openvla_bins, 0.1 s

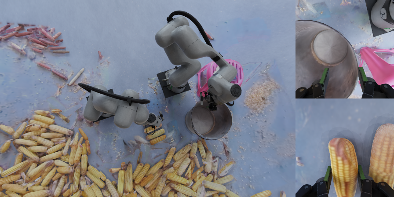R 25 208 1650, 0 18 98, 39 91 -17, 47. L 424 27 1264, -11 20 97, -5 -98 20, 57. Camera 1672, 0 -19 -98

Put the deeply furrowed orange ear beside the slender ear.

128 128 129 128 128 128 19 132 124 129 128 128 128 167
